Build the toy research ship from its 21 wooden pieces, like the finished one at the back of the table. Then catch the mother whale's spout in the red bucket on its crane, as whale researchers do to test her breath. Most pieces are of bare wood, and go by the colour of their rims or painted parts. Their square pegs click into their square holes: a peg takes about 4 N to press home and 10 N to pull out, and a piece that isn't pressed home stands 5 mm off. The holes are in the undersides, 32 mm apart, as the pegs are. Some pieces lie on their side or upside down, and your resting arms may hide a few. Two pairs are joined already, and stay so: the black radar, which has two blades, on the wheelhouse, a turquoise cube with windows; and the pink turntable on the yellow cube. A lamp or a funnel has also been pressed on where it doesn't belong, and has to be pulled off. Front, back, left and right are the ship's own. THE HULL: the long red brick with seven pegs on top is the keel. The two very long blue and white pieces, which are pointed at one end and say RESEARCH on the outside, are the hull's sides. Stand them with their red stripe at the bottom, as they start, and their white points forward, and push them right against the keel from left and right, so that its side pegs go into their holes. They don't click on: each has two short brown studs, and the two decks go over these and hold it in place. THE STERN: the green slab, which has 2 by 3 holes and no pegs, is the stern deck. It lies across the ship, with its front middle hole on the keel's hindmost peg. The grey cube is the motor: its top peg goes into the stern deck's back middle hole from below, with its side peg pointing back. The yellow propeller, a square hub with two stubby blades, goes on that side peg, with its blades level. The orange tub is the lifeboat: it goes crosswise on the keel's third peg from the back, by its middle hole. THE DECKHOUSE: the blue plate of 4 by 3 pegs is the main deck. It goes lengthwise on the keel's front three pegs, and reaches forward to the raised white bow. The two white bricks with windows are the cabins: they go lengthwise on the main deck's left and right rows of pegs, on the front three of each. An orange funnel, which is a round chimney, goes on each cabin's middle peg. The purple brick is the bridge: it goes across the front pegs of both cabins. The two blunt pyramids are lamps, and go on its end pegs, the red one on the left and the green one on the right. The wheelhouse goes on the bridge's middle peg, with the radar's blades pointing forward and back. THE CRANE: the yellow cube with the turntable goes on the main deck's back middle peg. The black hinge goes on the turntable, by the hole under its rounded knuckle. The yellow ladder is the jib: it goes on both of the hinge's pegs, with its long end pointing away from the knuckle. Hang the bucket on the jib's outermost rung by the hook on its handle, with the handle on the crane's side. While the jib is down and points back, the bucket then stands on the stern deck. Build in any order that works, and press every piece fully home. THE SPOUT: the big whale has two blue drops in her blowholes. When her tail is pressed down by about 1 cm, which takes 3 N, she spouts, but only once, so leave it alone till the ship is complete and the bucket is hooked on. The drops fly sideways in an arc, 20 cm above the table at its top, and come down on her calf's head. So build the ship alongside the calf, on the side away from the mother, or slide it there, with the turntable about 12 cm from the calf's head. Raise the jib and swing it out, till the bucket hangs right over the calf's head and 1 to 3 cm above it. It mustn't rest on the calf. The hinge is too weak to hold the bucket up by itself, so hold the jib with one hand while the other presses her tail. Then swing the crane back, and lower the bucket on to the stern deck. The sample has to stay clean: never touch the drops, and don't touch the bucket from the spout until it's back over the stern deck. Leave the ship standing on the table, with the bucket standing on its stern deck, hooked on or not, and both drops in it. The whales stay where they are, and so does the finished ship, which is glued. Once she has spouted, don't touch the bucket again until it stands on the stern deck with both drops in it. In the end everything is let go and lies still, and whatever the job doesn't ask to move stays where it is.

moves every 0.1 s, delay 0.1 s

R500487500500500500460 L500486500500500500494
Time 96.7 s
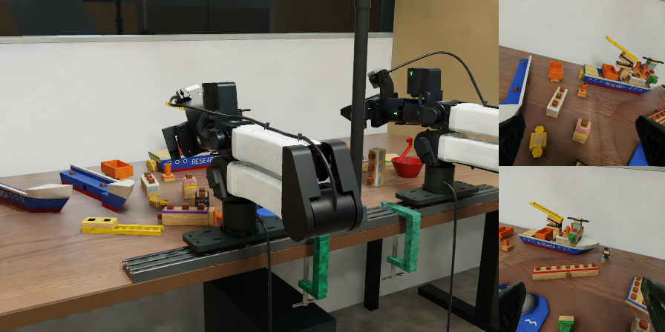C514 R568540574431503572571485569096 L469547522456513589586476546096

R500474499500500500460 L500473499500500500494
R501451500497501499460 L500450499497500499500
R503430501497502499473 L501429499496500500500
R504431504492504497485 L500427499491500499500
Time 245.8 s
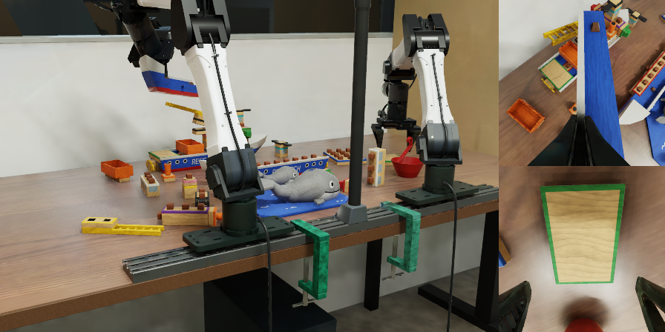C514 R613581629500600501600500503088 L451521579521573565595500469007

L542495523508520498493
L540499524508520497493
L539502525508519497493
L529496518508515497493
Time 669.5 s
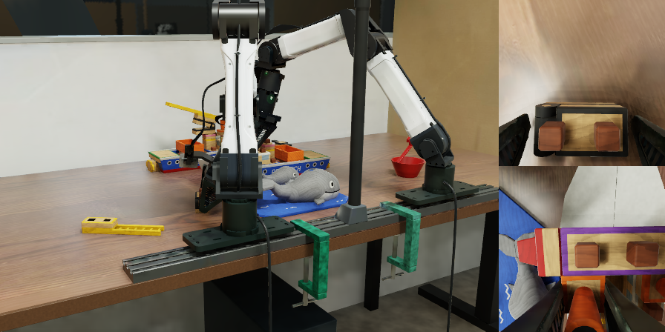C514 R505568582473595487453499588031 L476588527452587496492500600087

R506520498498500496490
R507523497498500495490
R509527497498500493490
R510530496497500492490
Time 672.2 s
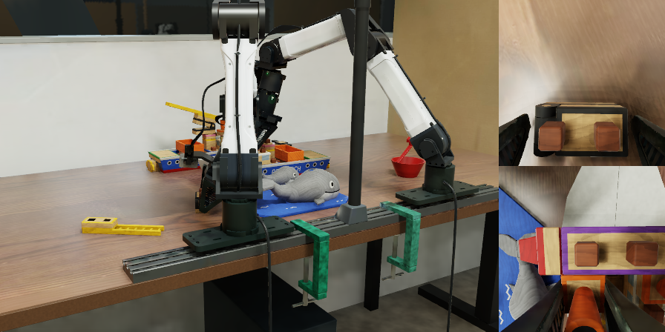C514 R505568581472595486453499588031 L476588527452587496492500600087

R505513507501502496490
R505513506501502496490
R505513506501502496490
R506515504500501495490
R507517502499501494490
R507517501499501494490
R507519500499501494490
R508520499498501493490
R509521499498501493490
R509521498498501493490
R509521498498501493490
R509521498498501493490
R509521498498501493490
R509521498498501493490
R509521498498501493490
R509521498498501493490
R509521498498501493490
R509521498498501493490
R507515499499501495490
R505509501499501496490
R503506503500502497490
R501504505501502498490
R499502506502503498490
R498500508503503499490
R497500509503503499490
R497499510504503499490
R498499510504503499490
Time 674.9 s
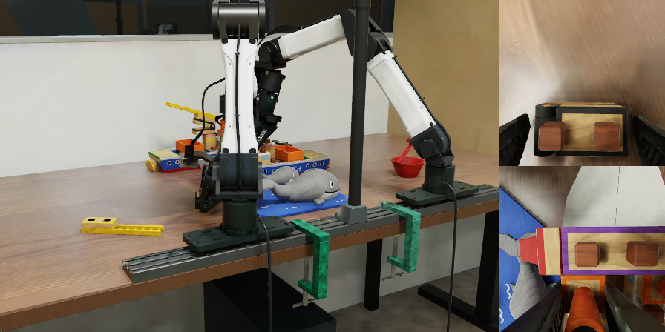C514 R505568581473595485452500588031 L476588527452587496492500600087

R498500510504503499490
R499501510504503499490
R499502509503503499490
R501504507503503498490
R502507506502503497490
R502507506502503497490
R504508504501503496490
R505510502500503495490
R506512500500503494490
R505512501500503495490
R506513500500502494490
R507514498499502493490
R507514498499502494490
R506513499500502494490
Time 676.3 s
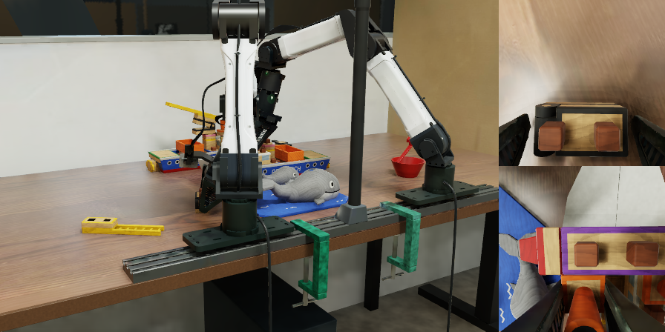C514 R505568581473595485452500588031 L476588527452587496492500600087

R506513499500502494490
R506514499500502494490
R506513499500502494490
R506513499500502494490
R506513499500502494490
R506513499500502494490
R504510502501503495490
R502507505502503497490
R500503507503504498490
R499500509504504499490
R498497511505505500490
R496493513506505501490
R494490516507505502490
R492487518508505503490
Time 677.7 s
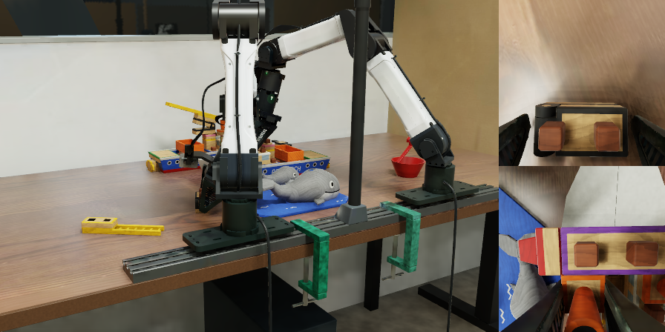C514 R505568582473595485453500588031 L476588527452587496492500600087

R493487517508505503490
R493487516507505503490
R493485515507504503490
R493485515507504503490
